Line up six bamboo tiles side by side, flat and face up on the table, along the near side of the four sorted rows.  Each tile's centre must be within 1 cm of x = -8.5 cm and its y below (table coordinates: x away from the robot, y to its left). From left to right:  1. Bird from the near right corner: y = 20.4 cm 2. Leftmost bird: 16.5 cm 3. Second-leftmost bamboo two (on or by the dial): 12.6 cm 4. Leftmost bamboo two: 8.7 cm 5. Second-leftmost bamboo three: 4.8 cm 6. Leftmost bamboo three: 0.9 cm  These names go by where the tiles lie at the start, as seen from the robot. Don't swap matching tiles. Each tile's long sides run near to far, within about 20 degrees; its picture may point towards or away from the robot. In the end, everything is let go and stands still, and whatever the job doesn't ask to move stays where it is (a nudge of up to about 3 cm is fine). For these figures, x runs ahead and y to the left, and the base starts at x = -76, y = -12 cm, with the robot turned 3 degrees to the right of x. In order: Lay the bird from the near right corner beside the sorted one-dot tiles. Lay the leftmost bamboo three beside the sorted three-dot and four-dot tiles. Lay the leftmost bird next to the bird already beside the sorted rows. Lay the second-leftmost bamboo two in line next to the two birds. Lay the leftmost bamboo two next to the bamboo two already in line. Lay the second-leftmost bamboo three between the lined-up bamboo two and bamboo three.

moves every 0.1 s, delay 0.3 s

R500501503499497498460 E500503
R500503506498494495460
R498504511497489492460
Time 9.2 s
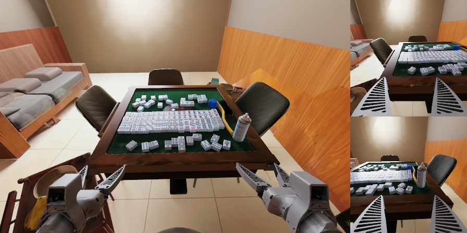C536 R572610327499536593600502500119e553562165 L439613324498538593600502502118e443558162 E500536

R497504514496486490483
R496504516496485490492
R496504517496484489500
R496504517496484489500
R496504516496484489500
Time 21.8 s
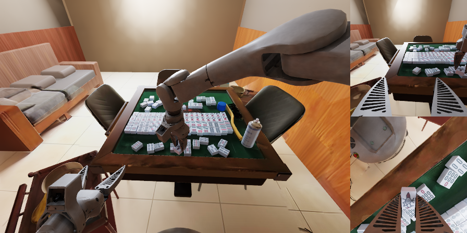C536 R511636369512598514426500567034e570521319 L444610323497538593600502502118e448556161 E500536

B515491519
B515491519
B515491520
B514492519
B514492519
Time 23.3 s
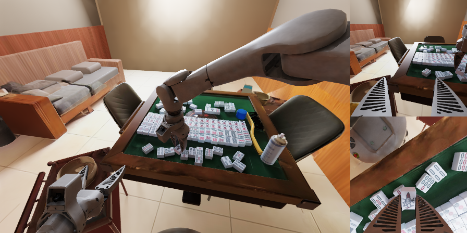C536 R507638370512598513427500568034e566522320 L439612325498538593600502501118e441557163 E500536

B514491520
B514491520
B514491519
B514491519
B514491519
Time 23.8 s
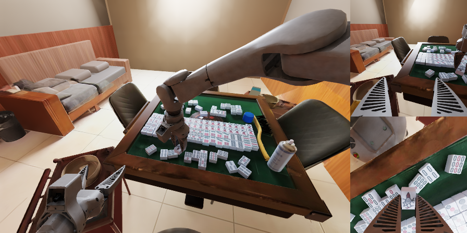C535 R507638373512598514426500567034e566522324 L440611327497538593600502503118e445557165 E500536

B514491519
B514491520
B514491520
B513491520
B513491519
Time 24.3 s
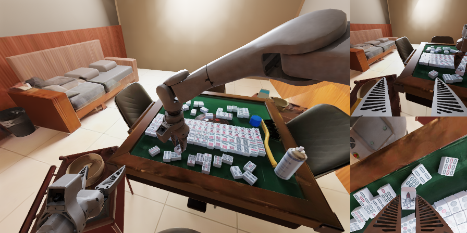C536 R503637372512598513426500568034e562521322 L435611327498538593600502502118e439557165 E500536

B513492519
B514492519
B514491519
B514491520
B514491520
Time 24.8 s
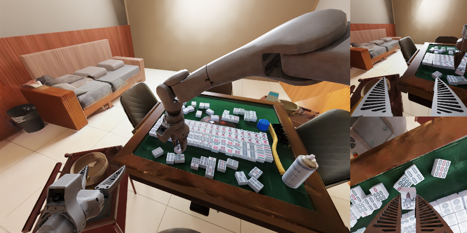C535 R506635372512598514426500567034e565520323 L439609325496538593600502503118e445555163 E500536

B513491520
B513491519
B513491519
B514491519
B514491519
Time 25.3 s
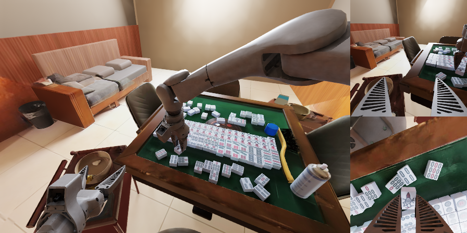C536 R504638365512598514426500567034e563522316 L436612319497538593600502503118e441557157 E500536

B514491520
B513491520
B513491519
B513491519
B513491519
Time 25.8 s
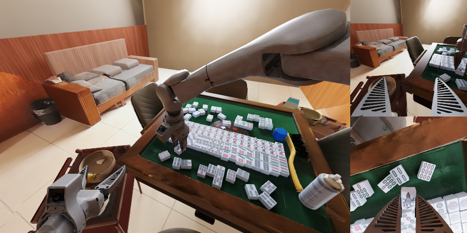C536 R510640372512598513427500568034e568524322 L442614327498538593600502501118e444559165 E500536

B513491519
B514491520
B514491520
B514492520
B514492519
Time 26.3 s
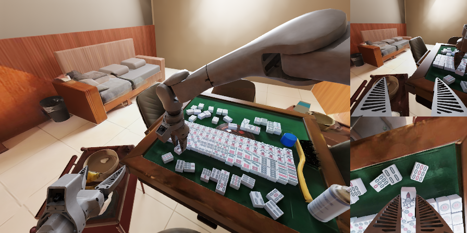C536 R503638368512598513426500567034e562523318 L435612322497538593600502502118e439558160 E500536

B514492519
B514492519
B514493519
B514493519
B514493520
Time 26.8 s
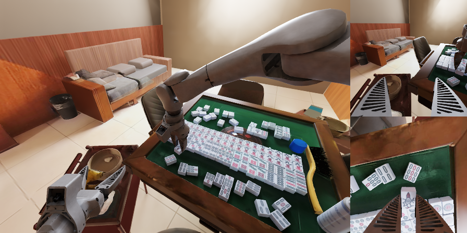C537 R506636375512598513426500567034e565521325 L439610329497538593600502502118e443556167 E500536

B514494520
B515494520
B515494519
B515494519
B516494519
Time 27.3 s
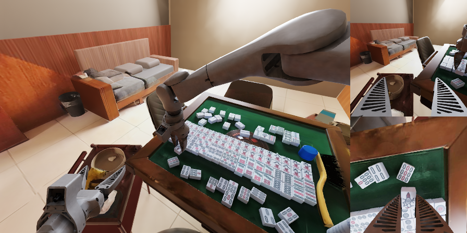C536 R508639366512598513427500568034e567523316 L440613321498538593600502501118e443558159 E500536

B516494519
B516495520
B516495519
B515495520
B515494519
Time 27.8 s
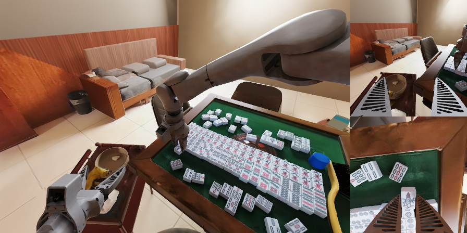C536 R507636372512598514426500567034e566520322 L439610326497538593600502503118e444556164 E500536

B515494520
B515494520
B516494519
B516494519
B516494519
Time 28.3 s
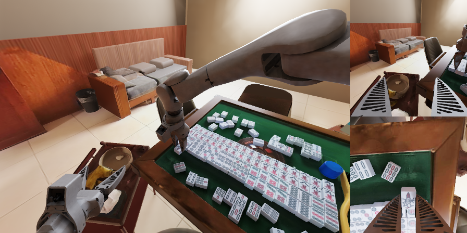C536 R506638368512598513426500568034e565523319 L438612323497538593600502502118e443558161 E500536

B516494520
B515494520
B512496514
B509498508
B506499504
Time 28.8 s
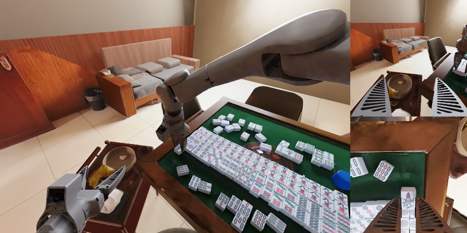C535 R503635368512598513427500568034e561519317 L435609323498538593600502502118e438554161 E500536

hold
hold
hold
hold
R500502501
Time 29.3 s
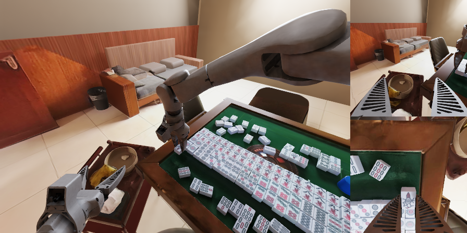C536 R510640369512598513427500568034e569525319 L442614324498538593600502502118e445560162 E500536

R501503501500499500500
R501507502500498500500
R502510503500497500500
R502511504
R502512503
R501512501e496501500
R500512500e495500500
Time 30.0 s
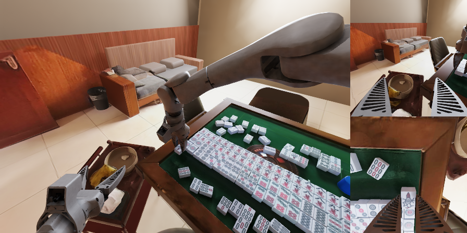C536 R510642371512598514425499567034e569526319 L442614324498538593600502502118e445560162 E500536

R498508500
R499508499
R500508497
R500508498
R500507499
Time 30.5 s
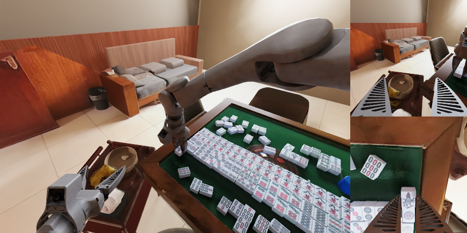C536 R511647372512598514425499566034e567527319 L442614324498538593600502502118e445560162 E500536

R500508499
R500506499
R500504499
R500504500
R500504500
